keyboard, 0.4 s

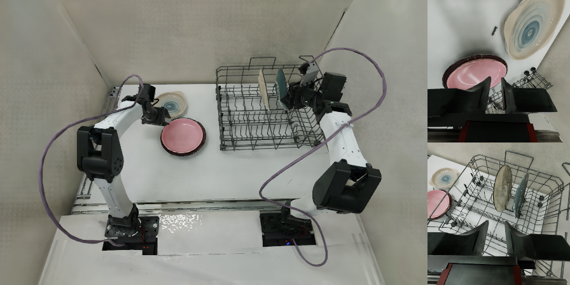R 309 592 563, -37 43 83, 91 0 40, 40. L -214 756 564, 7 91 41, 12 -42 90, 26. Camera 857, 1 86 51, 100 -1 0

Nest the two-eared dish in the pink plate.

L> a6 f9 w41 k2 q4
